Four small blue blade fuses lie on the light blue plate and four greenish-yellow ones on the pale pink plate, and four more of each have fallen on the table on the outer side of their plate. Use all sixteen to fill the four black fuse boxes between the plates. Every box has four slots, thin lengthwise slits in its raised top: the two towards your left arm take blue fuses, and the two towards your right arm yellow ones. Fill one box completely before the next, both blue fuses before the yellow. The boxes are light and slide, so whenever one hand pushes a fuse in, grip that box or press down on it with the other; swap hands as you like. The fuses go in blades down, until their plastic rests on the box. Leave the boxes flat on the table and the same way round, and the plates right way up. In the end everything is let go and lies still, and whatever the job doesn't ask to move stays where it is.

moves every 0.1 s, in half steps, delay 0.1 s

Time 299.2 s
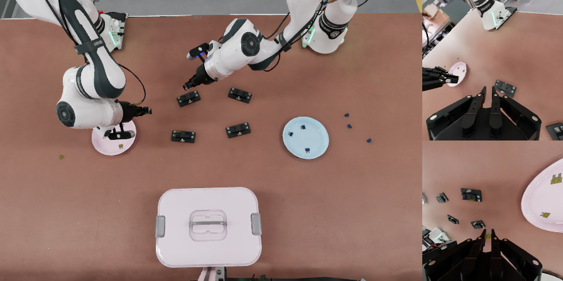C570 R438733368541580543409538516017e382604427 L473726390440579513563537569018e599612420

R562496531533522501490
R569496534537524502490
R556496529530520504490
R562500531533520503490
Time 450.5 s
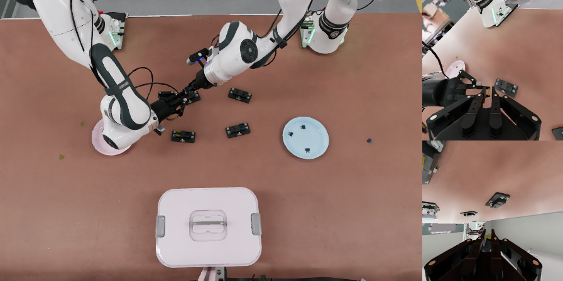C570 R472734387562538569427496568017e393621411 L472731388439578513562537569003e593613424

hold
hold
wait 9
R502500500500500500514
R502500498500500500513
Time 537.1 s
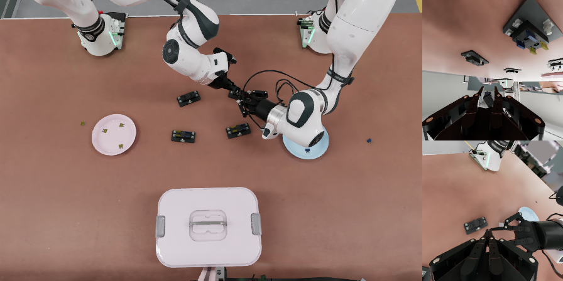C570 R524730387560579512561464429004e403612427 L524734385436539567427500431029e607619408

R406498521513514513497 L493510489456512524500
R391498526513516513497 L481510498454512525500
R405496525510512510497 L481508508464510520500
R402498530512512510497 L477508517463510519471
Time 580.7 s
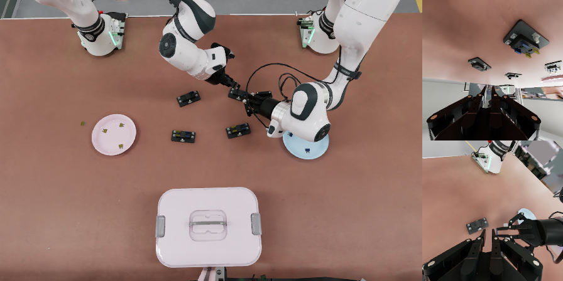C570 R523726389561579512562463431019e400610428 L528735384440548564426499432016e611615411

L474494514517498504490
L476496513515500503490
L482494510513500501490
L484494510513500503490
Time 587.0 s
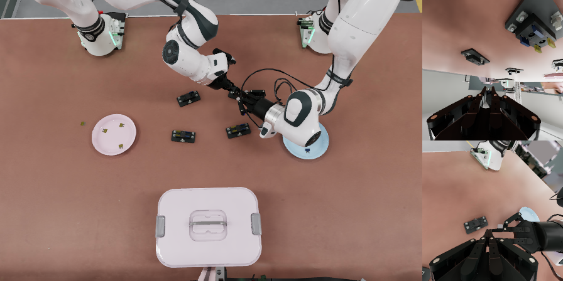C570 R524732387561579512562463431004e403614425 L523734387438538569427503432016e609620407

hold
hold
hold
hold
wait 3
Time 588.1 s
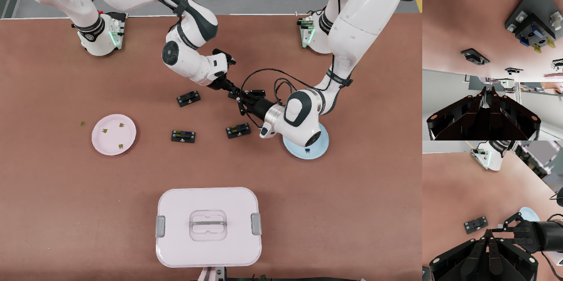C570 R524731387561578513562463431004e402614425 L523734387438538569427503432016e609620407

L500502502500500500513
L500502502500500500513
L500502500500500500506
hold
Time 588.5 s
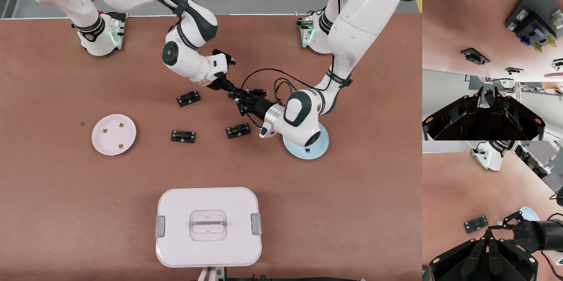C570 R524732387561578513562463431004e402614424 L523734387438538569427503432029e609620407

R501498504
R501498504
R501498504
R501498504
R501498504
R501498504
R499496504 L508506492
R497492505 L515510484
R487492505503502503497 L518510480493500504500
R475494506505506505497 L518506480486502509500
R454494506510510510497 L511504477471506517500
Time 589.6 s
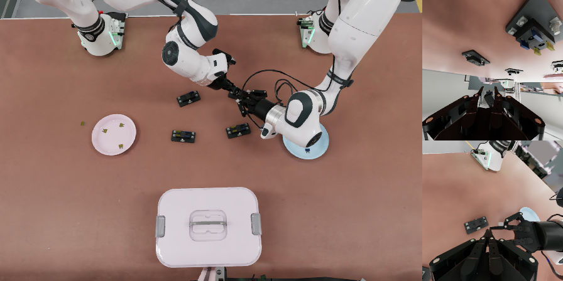C570 R524731387561578513562464431004e402614425 L524735386438538568427502432029e610620407

R431496505515514513497 L505504476462508523500
R406498509516516517497 L490506484454510525500
R386498513517518519497 L478504495452510525500
R401494514512516516497 L480498500461506519500
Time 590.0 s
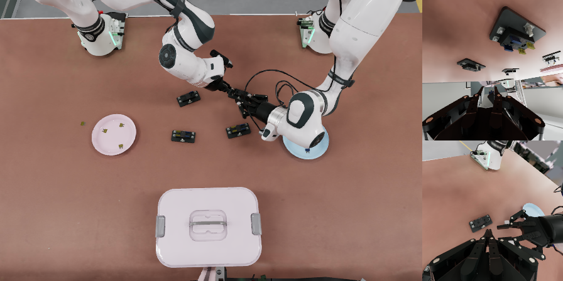C570 R518733388558580516560472425004e400612425 L524737382436542565425484436029e610620407

R398494519511516514497 L476496510463506519471
R394496522511516514497 L472498514461506519471
R404498521511516512497 L476496513467504518472
R400500522513516511497 L473498516465504518487
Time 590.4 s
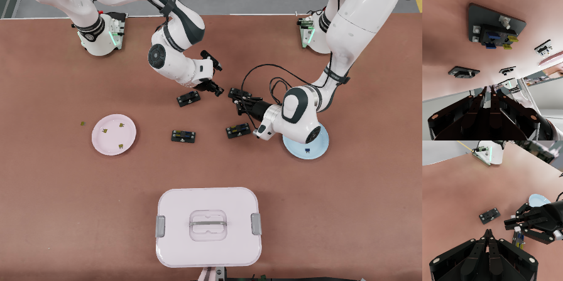C570 R505735389553583518557481420004e396608428 L519739383435547560424465446000e609619408

R397504523513518513497 L471498517461504519500
R409502523513518511497 L474498514465502516500
R404508521513518511497 L473498516463504517500
R403512524513520511497 L471500517459506517500
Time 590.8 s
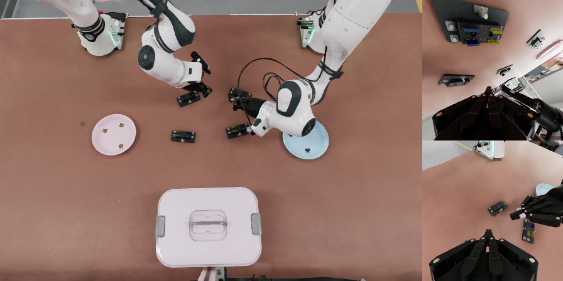C570 R494739392549584521554489416004e393605431 L514740384433550555426450455000e608617410

R417508521510518510497 L478498513465504516500
R422516519511520512497 L475500516460506515500
R428522518513522513497 L473502516457508518500
R442528515516524515497 L467502518451510519500
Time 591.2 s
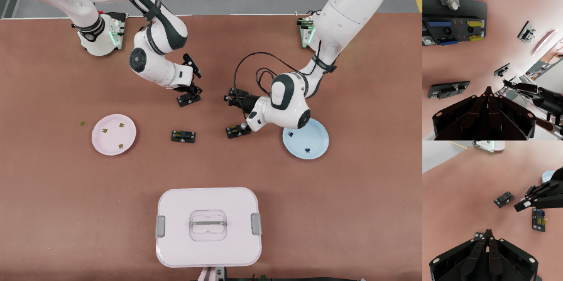C570 R484744394546586523549497413004e391604431 L509742386431554549429437469000e606616412

R454530512516524517497 L466504522449512518500
R469524509514520515497 L466504522447514518500
R483522506509514512497 L466504522446514516500
R491516504506510509497 L467506520446514516500
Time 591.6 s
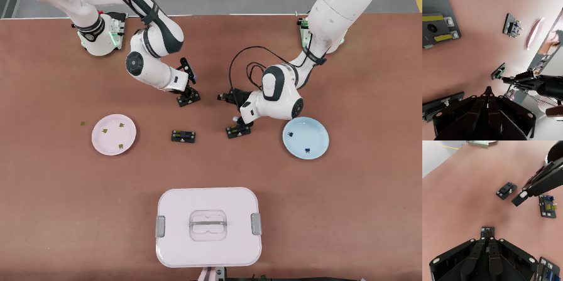C570 R479747395543587525541506409004e391604431 L503744388429557542434426488000e604615413

R495512503503506505497 L469506519446514514500
R496508499501504504497 L471508519446514514500
R495504497 L471510517445516512500
R497504497 L471512517445516512500
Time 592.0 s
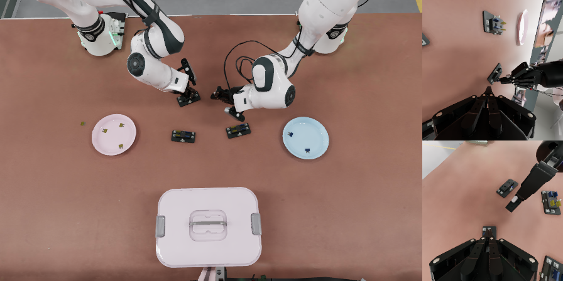C570 R478748396542587526539509408004e391604431 L496746390427560532442421516000e601615415

R497502497 L471514515445516510500
R497502497 L469520515447516510500
R497502497 L469524515446518508500
R497502497 L468528511448518507500
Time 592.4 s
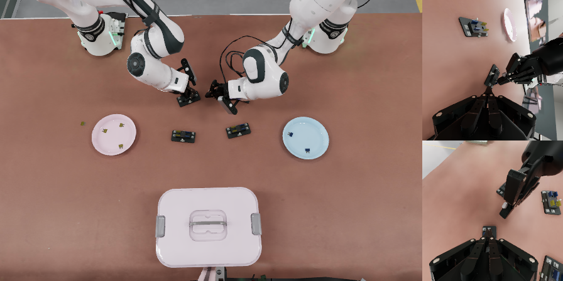C570 R478749396541587526539509408004e391604431 L490748393425563522449425542000e598615417

R497502497 L466526505452516507500
L471522498462512504500
L474520495464510502500
L480518492466508502500
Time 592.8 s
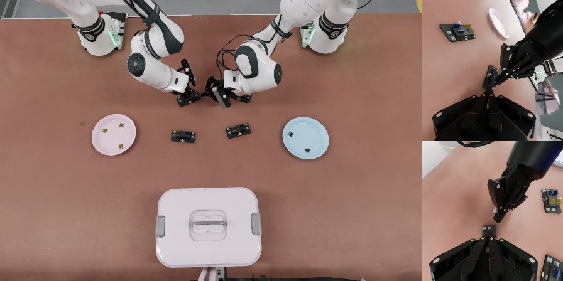C570 R478749396541588526538509408004e392604431 L486751395424564515456434561000e594617417

L482518494464508502500
L487514495473506500500
L488516492467510499500
L490516490461512501500
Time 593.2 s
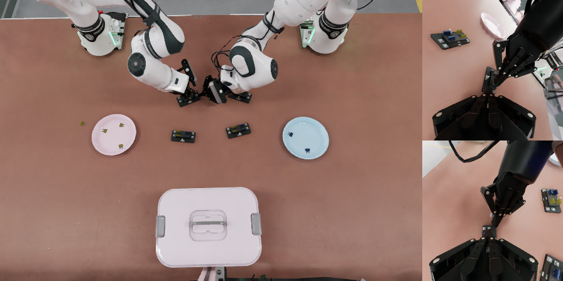C570 R478749396541588526538509408004e392604431 L483752395424564510461441571000e591619418

L493514489465510500500
L496514493471508498500
L496512493475506497500
L500510492481502498500
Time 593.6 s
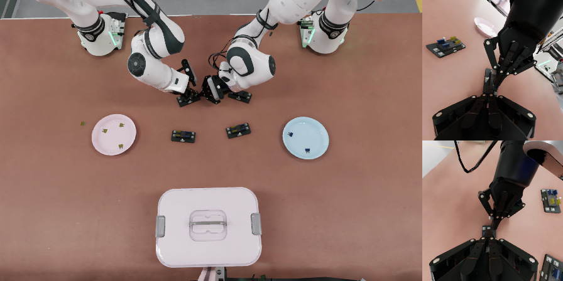C570 R478749396541588525538509408004e392604431 L482753395423564505466453582000e588619420

L502508491487500497500
L503504493493500497500
L502504491
L504504491
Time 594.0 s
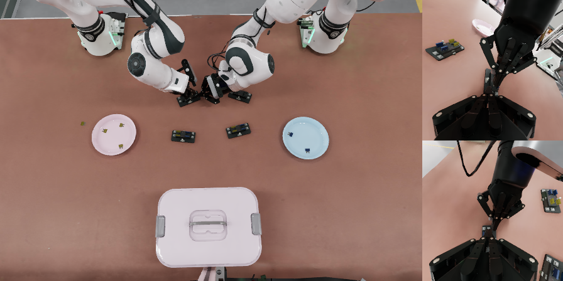C570 R478749395541588525538509408004e392604431 L481754395423564503467456583000e587619421

L505504493
L505504493
L505504495
L505504495
L505504495
L505504495
L505504495
L505504495
L503504495
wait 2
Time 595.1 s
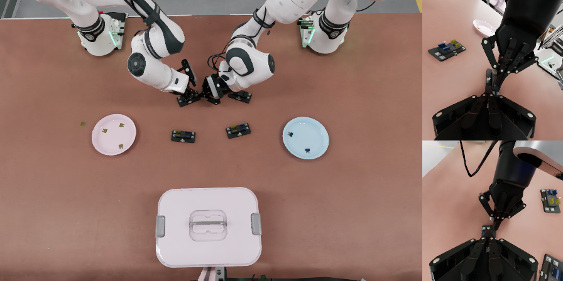C570 R478749395541588525538509408004e392604431 L482754394424564502467457584000e587619421

hold
hold
R498504502 L497506503
R498506502 L495512503
R498508502 L497516503
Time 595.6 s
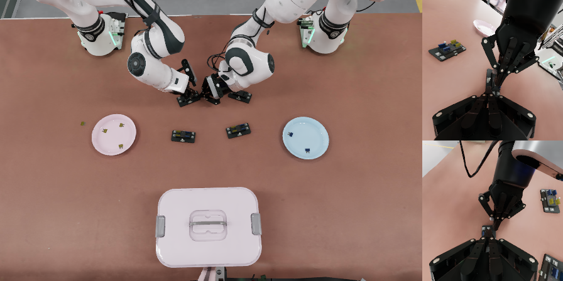C570 R478749395541588525538509408004e392604431 L482754394424565502466458584000e587619421

R498510502 L497518503
R499512504 L498518500
R499514504 L498516498
R499516504 L498514498
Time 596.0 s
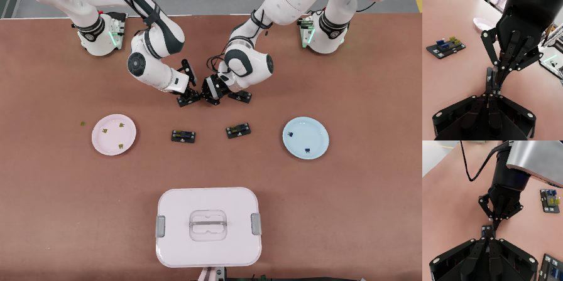C570 R478749395541588525538509408004e392604431 L482757395424565502466458584000e586621421

R499516504 L498510498
R499516504 L498510500
R499518504 L498510500
R501518504 L500510502
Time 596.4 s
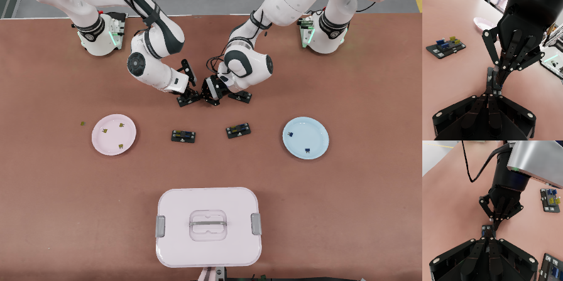C570 R478749395541588525537509408004e392604431 L481757394424565501466458584000e585621420

R501518504 L500510502
R503518503 L500508502
R503520503 L500508502
R503520503 L500508502
R503522503 L500508502
R503522503 L500506502
R503522503 L500506502
R505520503 L500506502
R506520501 L500506502
R508520500 L500506502
R510516498 L500506502
R508514500 L500506502
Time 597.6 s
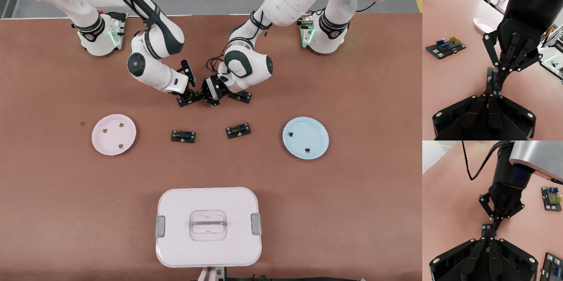C570 R477750395540588525537509407004e392605431 L481757394424565501466458584000e585621420

R507514503 L502506502
R505514503 L502506502
R503516505 L502506502
R505518503 L502506502
R505520503 L502506502
R506520501 L502506502
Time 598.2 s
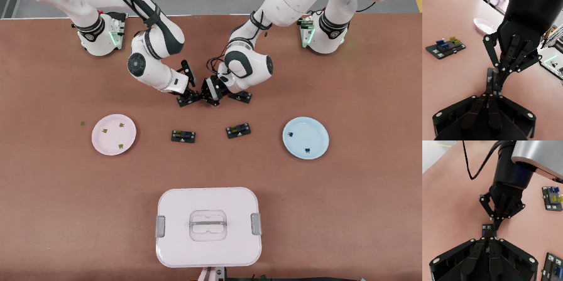C570 R477751396540588525537509407004e392605430 L481757394423564502466458584000e585621420

R508520500 L502506502
R508518500 L502506502
R508516500 L502506502
R508514500 L502506502
